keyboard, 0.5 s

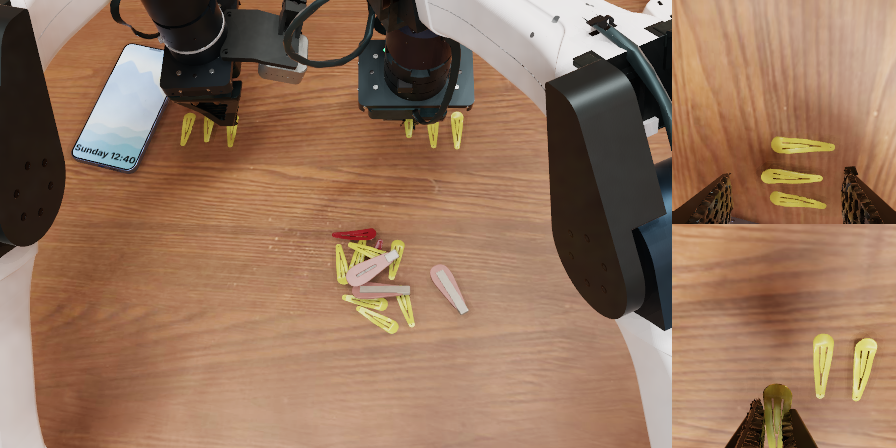R 37 647 438, -2 99 17, 100 3 -2, 11. L -150 640 465, 8 99 7, -3 7 -100, 51. Camera 699, -5 90 44, 100 6 0

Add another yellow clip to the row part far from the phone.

R> x11 L> x1
